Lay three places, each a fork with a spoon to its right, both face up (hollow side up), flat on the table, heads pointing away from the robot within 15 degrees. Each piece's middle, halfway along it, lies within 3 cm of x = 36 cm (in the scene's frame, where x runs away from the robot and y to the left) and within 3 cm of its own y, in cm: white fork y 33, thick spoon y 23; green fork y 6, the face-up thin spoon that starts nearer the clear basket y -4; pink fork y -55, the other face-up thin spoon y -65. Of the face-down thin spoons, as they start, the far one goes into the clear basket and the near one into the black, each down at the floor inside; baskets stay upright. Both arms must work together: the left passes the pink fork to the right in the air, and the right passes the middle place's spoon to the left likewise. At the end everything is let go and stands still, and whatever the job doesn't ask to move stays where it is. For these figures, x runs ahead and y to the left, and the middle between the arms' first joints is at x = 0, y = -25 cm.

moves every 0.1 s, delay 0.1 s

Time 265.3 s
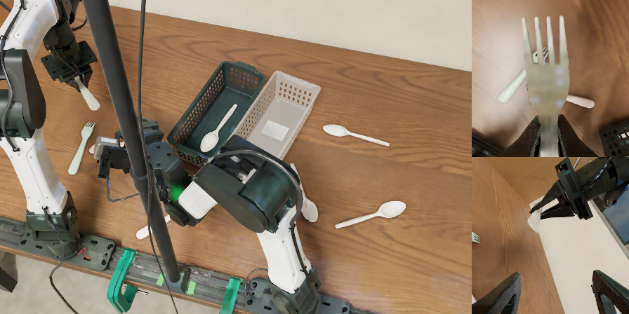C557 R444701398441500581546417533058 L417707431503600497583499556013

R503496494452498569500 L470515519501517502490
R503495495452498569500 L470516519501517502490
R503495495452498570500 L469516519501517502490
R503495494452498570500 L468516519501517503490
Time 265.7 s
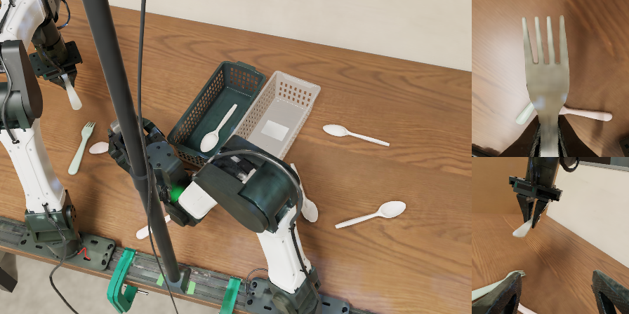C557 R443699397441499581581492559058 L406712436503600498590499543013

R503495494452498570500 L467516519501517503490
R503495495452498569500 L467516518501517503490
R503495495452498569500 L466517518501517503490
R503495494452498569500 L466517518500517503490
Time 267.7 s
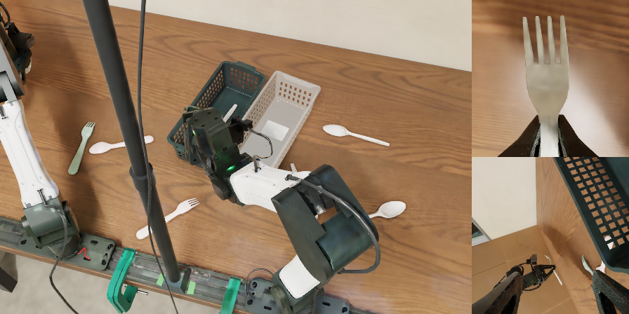C557 R484702405462542583498589454058 L367730454498600502599502489013

R523485506495502503495 L485517505499508502490
R527486507492502502495 L485519507499508502490
R536487510491504502500 L483522509499509502490
R524484509496502503500 L486520506499507502490
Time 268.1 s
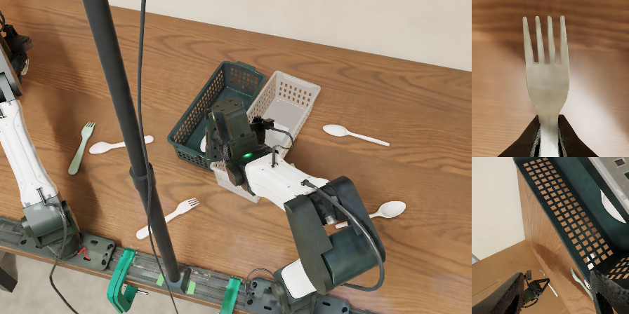C557 R495704407468553578496582443054 L363734456498600502598503482013

R523485508495501502500 L491522504499505502490
R528488507493501500500 L493523504500503502490
R536488510492503499500 L496529502
R523487509496501500500 L499530496496501499490
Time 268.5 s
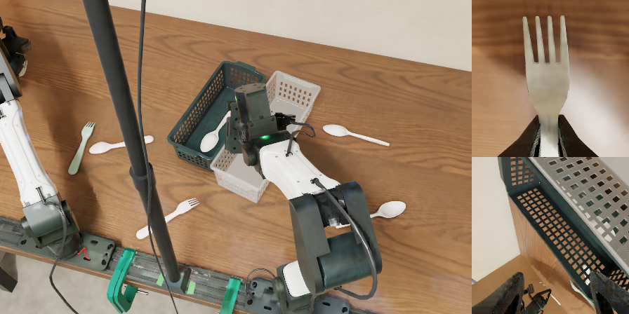C557 R507703410473563573492574433054 L360737458495600505597506478013

R523491509495500499494 L500526494495500499490
R529497509491501499494 L500518495496500499490
R538499511489502498500 L500514496
R526496510494500498500 L500513496
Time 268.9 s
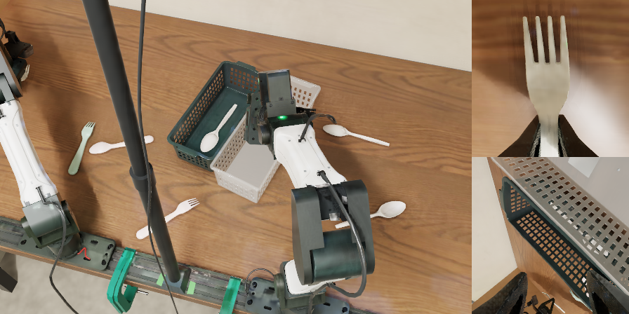C557 R516703412477570567490567426049 L360740458496600503597504478013

R525496510494500498500 L499513496
R529498509491501498500 L500512497
R538499512490503497500 L500509498
R527498510494501498500 L500504499
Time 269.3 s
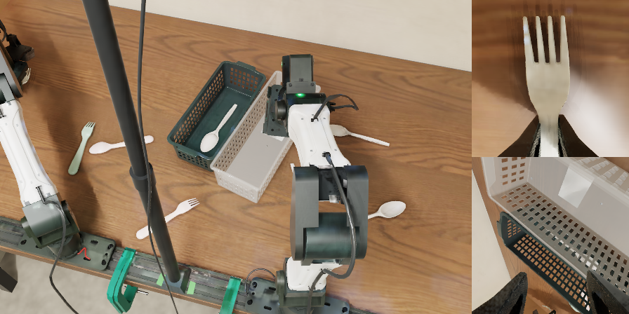C557 R529705415483580557486556418049 L360743457497600501598503478013

R528499510494500498494
R532501509491501498494
R540503512489503497500
R529501510493501497500
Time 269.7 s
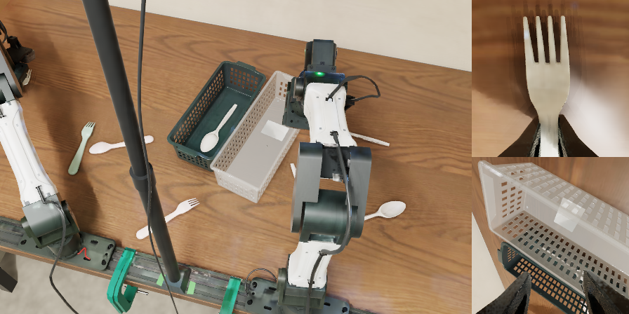C557 R538706417486586549484547413043 L360744457497600501598503478013

R529502510493501497500
R534504508491502496500
R543507511489504496500
R534506508492503496500
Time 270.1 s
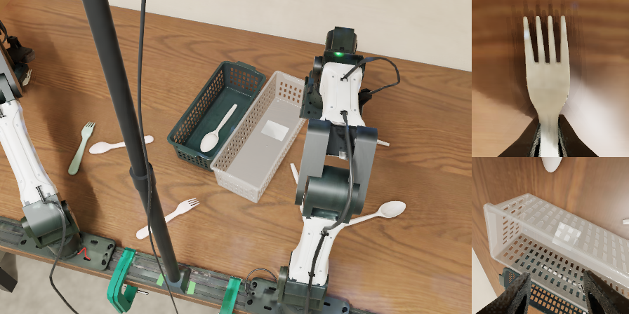C557 R548708419489591539481536409043 L360744457497600501598503478013

R534507508492503495500
R536507507490503495500
R545510510488504494500
R536510507491503495500
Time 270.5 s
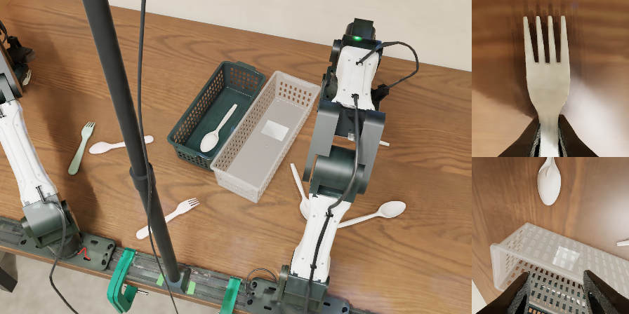C557 R559711422492596528477525406043 L360744457497600501598503478013

R535511507491503495500
R537511506489503495500
R541513508488504495500
R536514505490503495500
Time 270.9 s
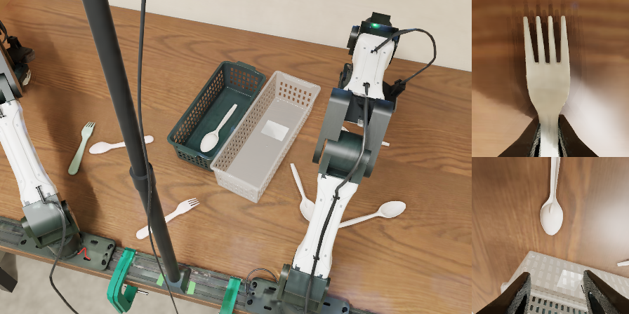C557 R570714425496599516473515405043 L360744457497600501598503478013

R528515504493502495500
R521514503495501496500
R517515501495501496500
R516515499495501497500
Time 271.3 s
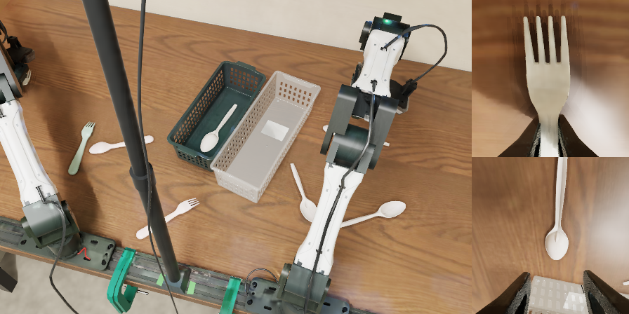C557 R578719427499600509471509405043 L360744457497600501598503478013

R514513499495501498500
R513511499496501498500
R512510499496501498500
R511510498496501498500
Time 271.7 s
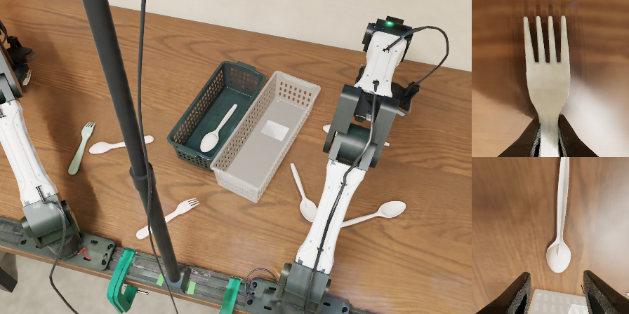C557 R580723427500600505469505405043 L360744457497600501598503478013

R511510499496501498500
R510510498497501498500
R509507498497501498500
R507505497
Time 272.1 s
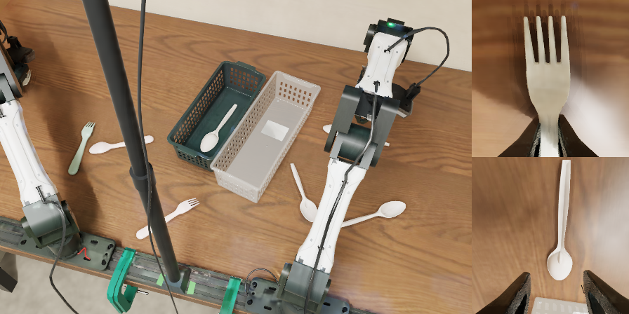C557 R582725428501600503469503405043 L360744457497600501598503478013

R506504498
R505504497
R505504497
R505504497
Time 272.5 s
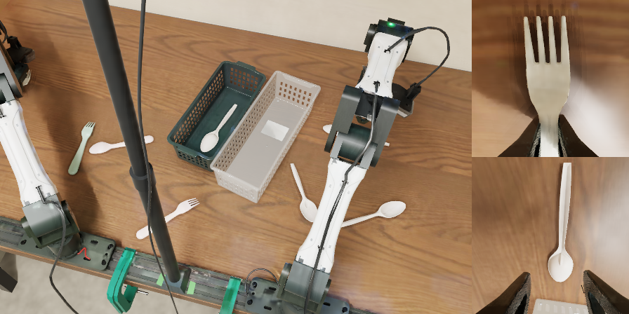C557 R582725428502600503469503405043 L360744457497600501598503478013

R504504498
R503502499
hold
hold
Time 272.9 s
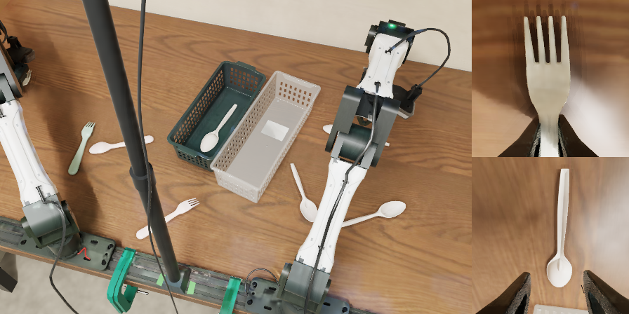C557 R583726427503600501468502405043 L360744457497600501598503478013

hold
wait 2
L500500500500500500514
L500500500500500500514
L500499500500500501511
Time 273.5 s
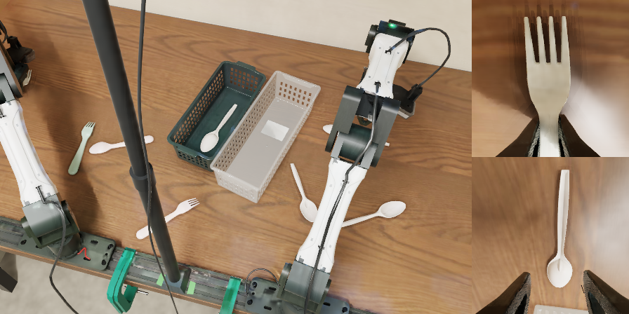C557 R584726427503600501468502405043 L360744457497600501598503478020

hold
hold
L499498501
L499486501
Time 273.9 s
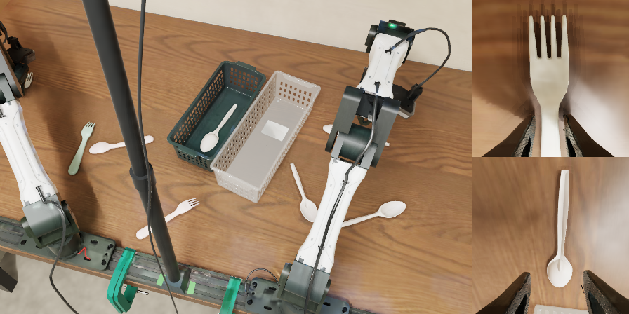C557 R584726427503600501468502405043 L360744456497600500597503478026

L499475501
L507465496502501500500
L515461492503503501500
L521459485503504501500
L528466481502506501500
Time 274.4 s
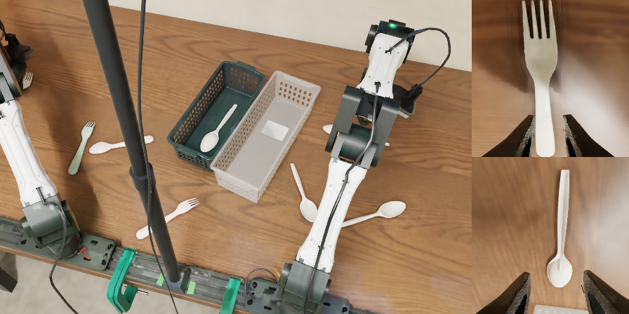C557 R584726427503600501468502405043 L362737453497600499597503478026

L534476478502507500500
L536485476501508500500
L526489483501506500500
L525490484501506500500
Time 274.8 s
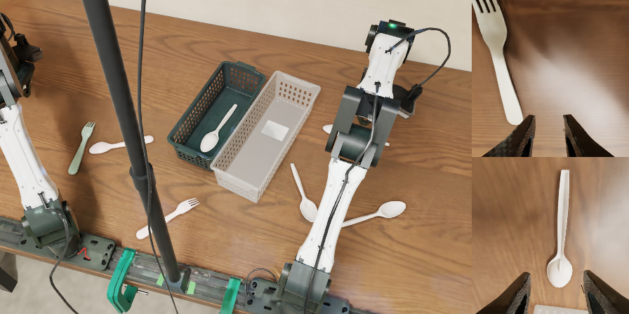C557 R584726427503600501468502405043 L373730444497600499596503471026

L528491482501506500500
L534491476501507500500
L526490485502506500500
L525490484502506500500
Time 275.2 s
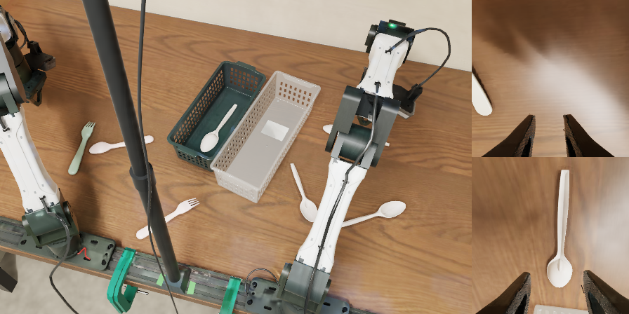C557 R584726427503600501468502405043 L381730437497600499594502467026

L527493481501506500500
L534494475500507500500
L525493485502506500500
L525493484502505500505
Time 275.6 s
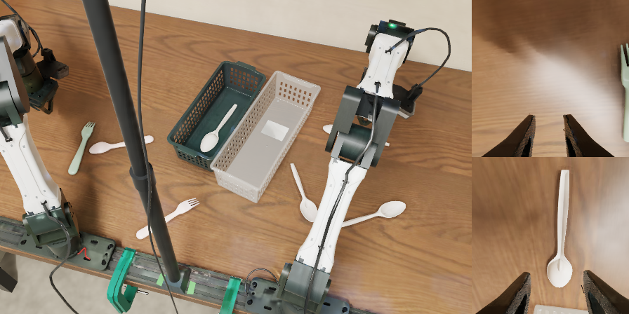C557 R584726427503600501468502405043 L390728430497600499592502461026

L527494481501505500505
L534494475500506500500
L525494484501504500500
R500502500 L524495483502503500500
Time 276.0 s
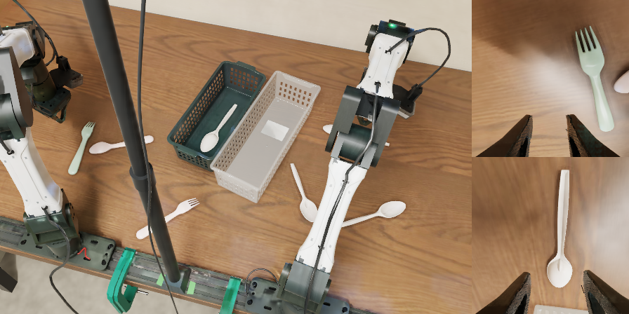C557 R584726427503600501468502405043 L400727422497600499588502453030

R499503500 L527496480501503500500
R499505499 L534495474500504500500
R499505498 L524495483
R498508497 L523496481500502500505
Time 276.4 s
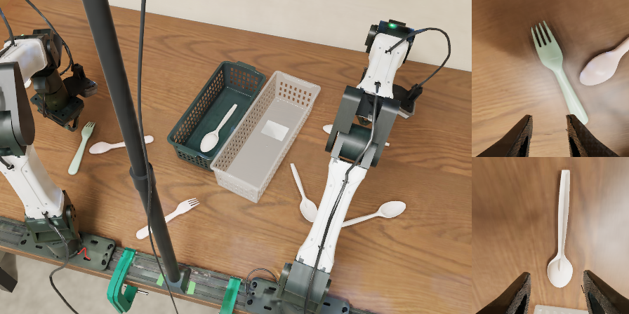C557 R584726428503600502468503405043 L409726415497600500585503447030

R497511496499501502500 L526498477499502499505
R496513495 L533497472499504499500
R496509495 L524496480
R495509495 L524497478499501500500
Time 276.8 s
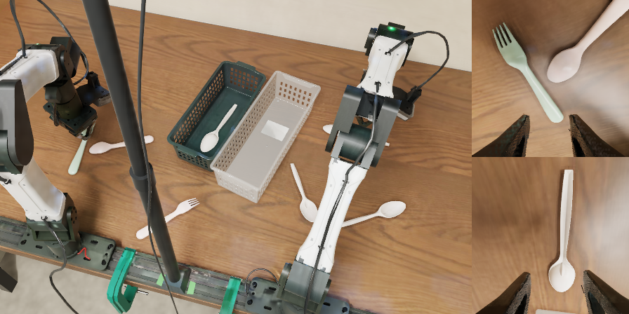C557 R584729428503600501468502405043 L418725409497600501582503442035

R495509496 L527498475498502500500
R495509495 L533497470498503499500
R495506496 L523497479
R495504496 L523498478499500500500
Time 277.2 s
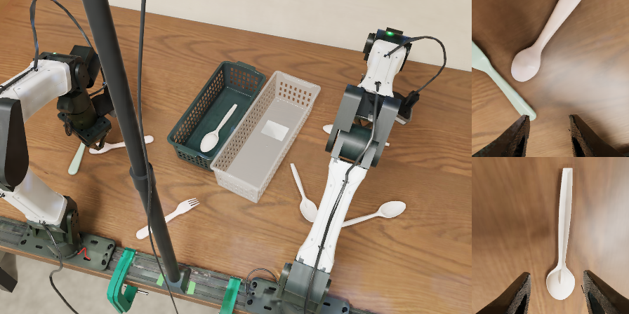C557 R584732427502600501468501405043 L426724402497600501578503438035

R495505497500501501500 L527499474498501500500
R494507496 L532498469498502500500
R494504497 L522498478
R494505496500501502500 L521498478498499500505
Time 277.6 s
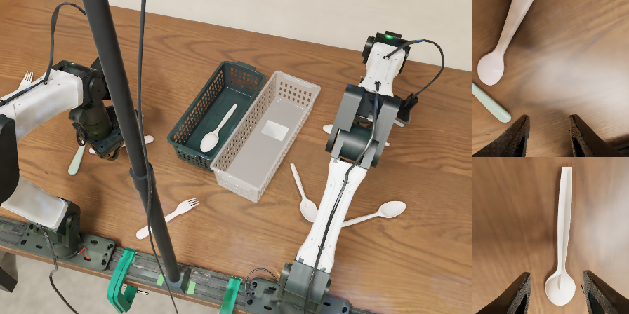C557 R584734427502600500468501405043 L436724395498600501574503433035

R494506497 L525498475498500500505
R493507496 L531498470498502500500
R494505496 L521498478
R494505496500502502500 L520499477498498500500
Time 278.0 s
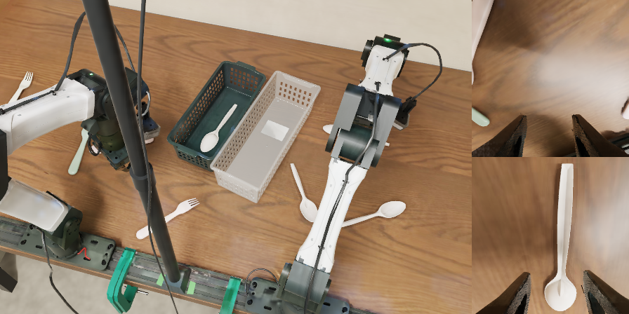C557 R583737427501600500467501405043 L446723387498600502569502428039

R494505497 L524499474497499500500
R494507497 L530498469497501500500
R494505496 L521498477
R494505496 L522498479498499501500
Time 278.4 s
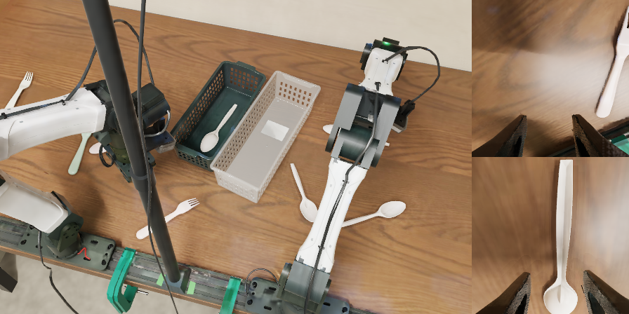C557 R583739427501600501466501406043 L454723378498600501565502424039

R495507496 L527499477498500500500
R494508496 L531498476498501500500
R494506496 L526498481
R494506496 L522502486498498500500
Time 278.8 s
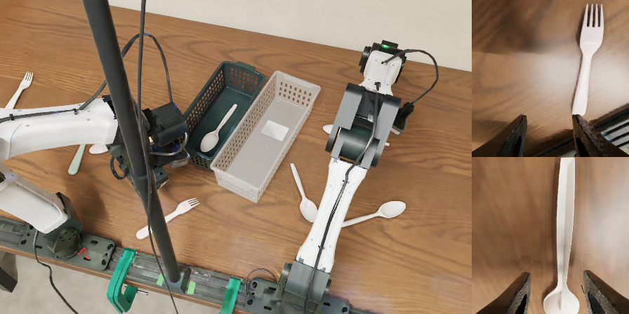C557 R583741427501600501466501406043 L460723372497600500562502421039

R495506497 L519506489
R494506496 L518508491
R494507496 L515507492499498499500
R494507495 L512506492
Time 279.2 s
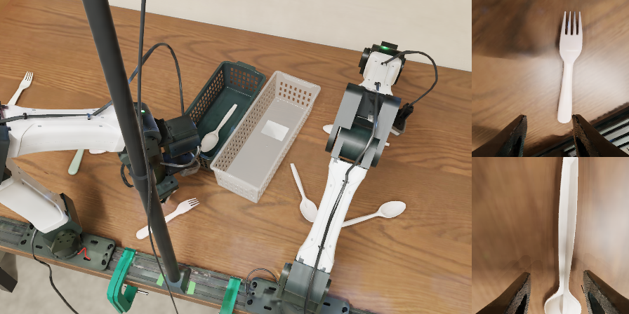C557 R583742427501600501466502406043 L466725368497600500561502421039

R494506496 L509507492498499500500
R494506495 L507508492
R494507495 L506509492
R494507496 L505509492497500502500
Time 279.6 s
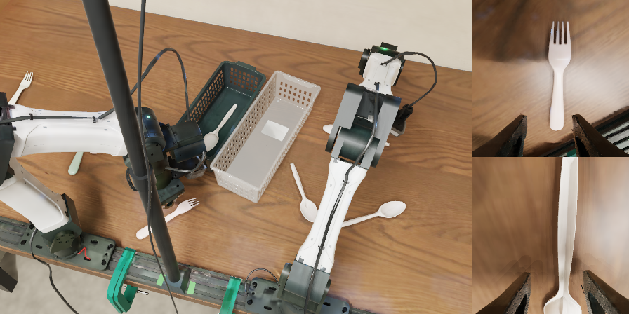C557 R583742427501600502466502406043 L468727367499600501561501421039

R494506496 L503509492497500502500
R494506495 L502507493497499502500
R494506496 L501505494497499502500
R494506495 L500505495497499502500
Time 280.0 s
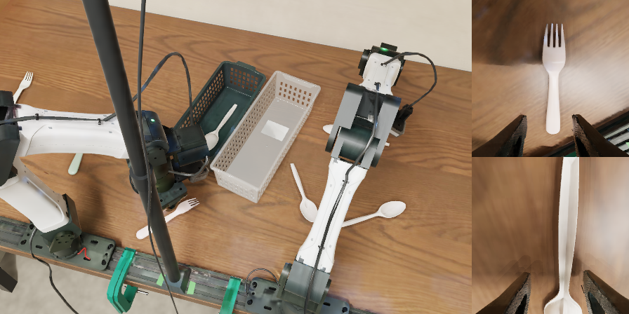C557 R583743427501600501466502406043 L469728366498600501561502421039

R495503497 L500504495
R496500499 L501504495
R497500499 L501503496
R498500499 L501502497
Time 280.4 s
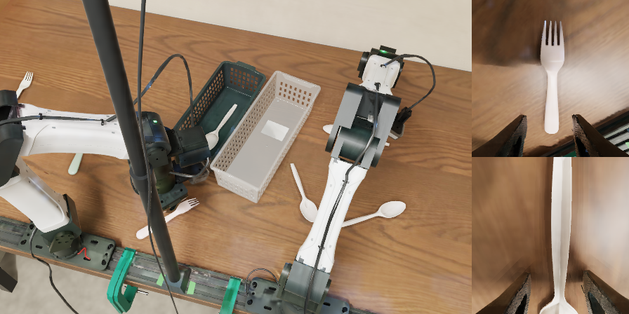C557 R582744426500600501465501406043 L469729366497600499561501421039

R498500499
R498500499
R498500498
R499500498
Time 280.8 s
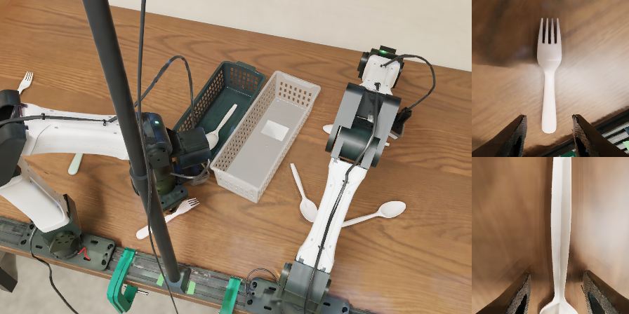C557 R582744426501600501465501406043 L469729365497600498561500421039

hold
hold
R499500500499500500460
R499500500499500500460
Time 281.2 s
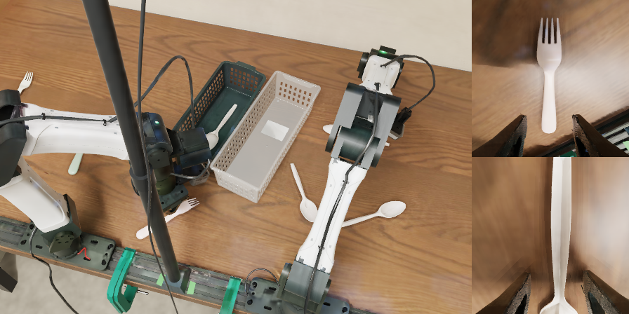C557 R582744426500600502465501406019 L469729365497600498561500421039

R500500499499500500482
R501500502500500500492
R501500502500500500492
R501500502500500500492
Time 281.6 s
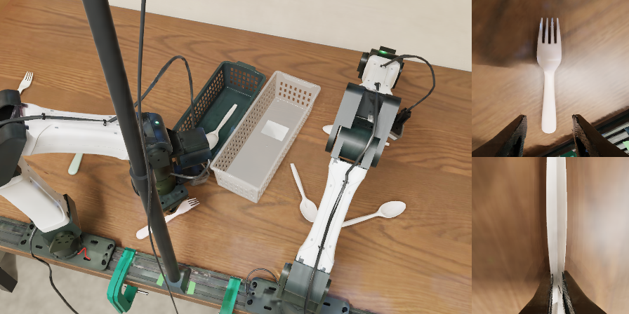C557 R582744425499600500465500406009 L469729365497600498561500421039

R502489503502500499492
R502479503504500498492
R503464504506497497492
R503450504507494496492
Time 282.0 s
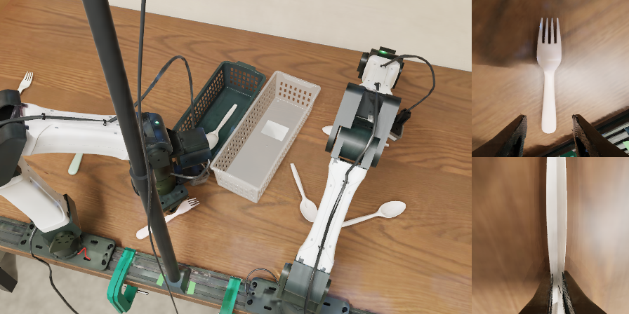C557 R581744425499600499465499406009 L469729365497600498561500421039

R504443507508493496492
R506436511511486494492
R507434512512480492492
R504432510512475492492
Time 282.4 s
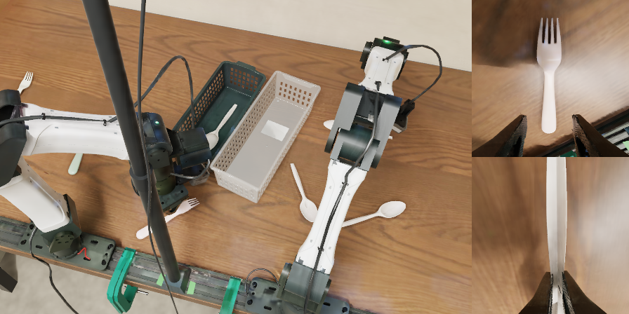C557 R581734424499600500472500404009 L469729365497600498561500421039

R503431509512473491492
R491436507510471491492 L500501501
R480442504508470491492 L500503501
R468453502506470492492 L500508500
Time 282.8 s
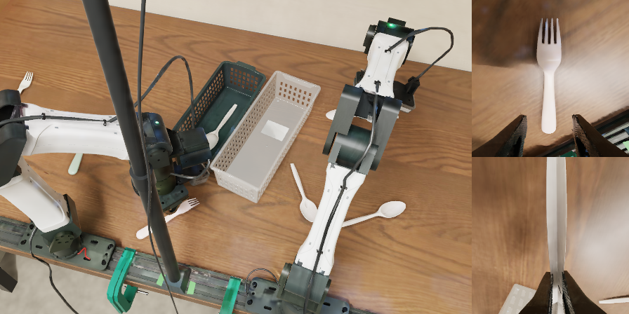C557 R577718424502600507499507400009 L470729365497600498561500421039

R463461500505470492492 L498512500
R475473497503479494492 L495511498
R475482494501479495492 L492512497
R471487491500478495492 L493513498
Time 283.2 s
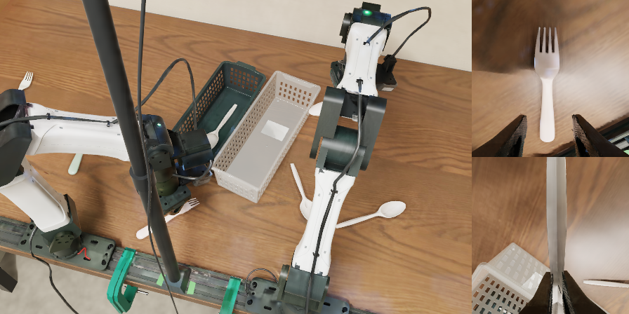C557 R566711425503599510522509403009 L471731366499600499561500421039

R478487492501482495492 L493512498
R472484494502480495492 L492513497
R470484494503478495492 L493514498
R478485495503483495492 L492512497
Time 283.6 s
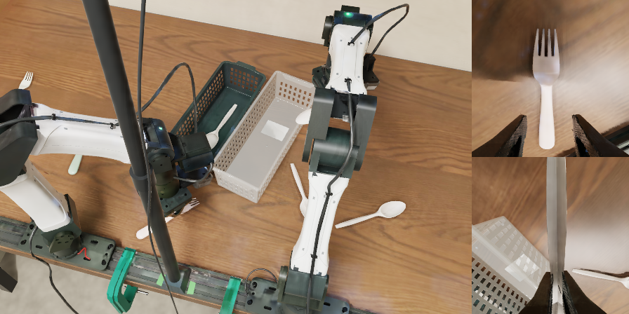C557 R555712421503600507542505409009 L471734366499600499561500421039

R473486496503481495492 L492513497
R470487495503479495492 L493514497
R478487496503483495492 L492512498
R474487496504481496492 L491512497
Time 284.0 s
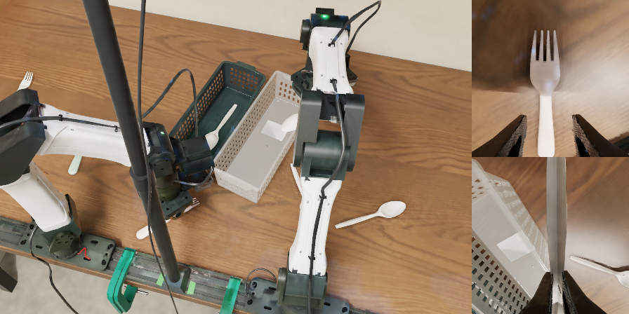C557 R543712419503600506559503419009 L471737365499600499561500421039

R471488495504479495492 L493513498
R479487495504483496492 L492512498
R476488497505482496492 L491512497
R478489497505483496492 L492511498
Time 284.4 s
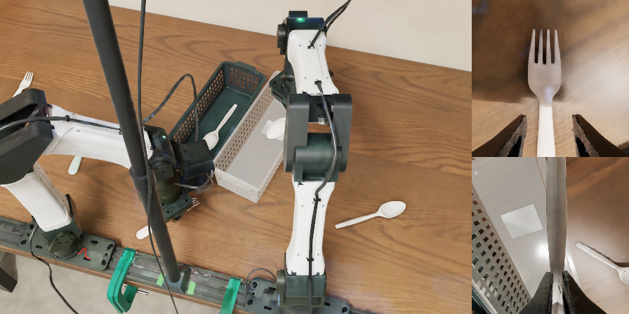C557 R534712417504600507572502430009 L471740366499600499561500421039

R478490496504483496492 L492511498
R484489497504487497492 L492509498
R491492498505490497492 L492508498
R494495499505492498492 L493508498
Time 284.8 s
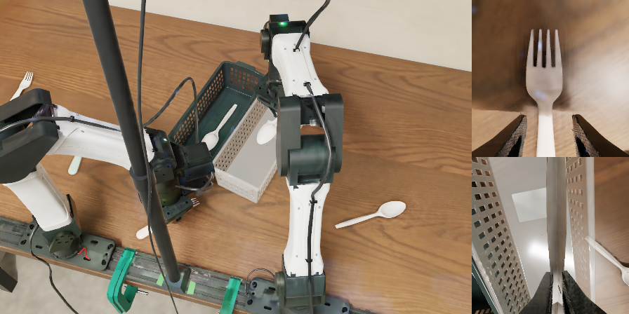C557 R527714416504600507580501440009 L471742366499600499561500421039

R493496499505492498492 L492508498
R493495499505492498492 L492508498
R494493499505493498492 L492507498
R495492499505494498492 L492507498
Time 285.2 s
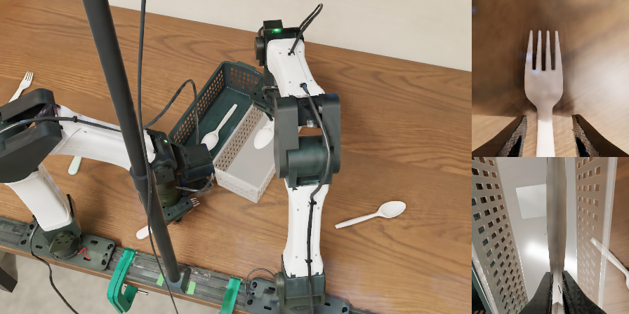C557 R525717415504600508583501444009 L471743366499600499561500421039

R495492500505494498492 L492507498
R495493499505494498492 L492507497
R497491500504495498492 L492507497
R499489500504496498492 L492505498
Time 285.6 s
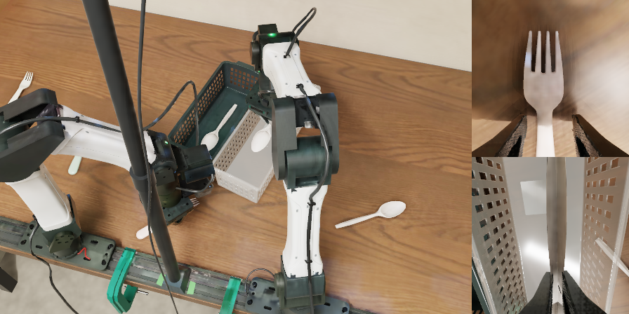C557 R523719414504600508585501448009 L471744366499600499561500421039

R501487501505497498492 L492505498
R501488501505497498492 L492504498
R501487501505497498492 L492504498
R501487501505498498492 L494503498
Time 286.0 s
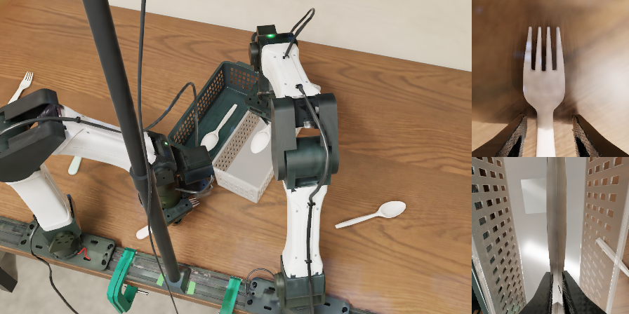C557 R523719414504600508586501449009 L470744365498600499561500421039

R500488501504498499492 L495502499
R500494501 L495502499
L495502499
L495503499
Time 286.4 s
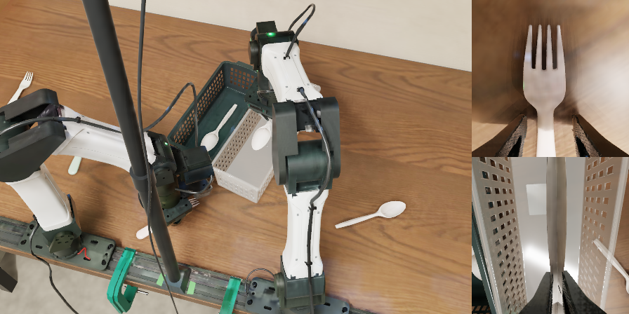C557 R523715415505599513587502450009 L470744365498600499561500421039

L495502499
L495502499
L495503499
R498513502 L495503499
R495525503 L495502499
R495537501 L495502499
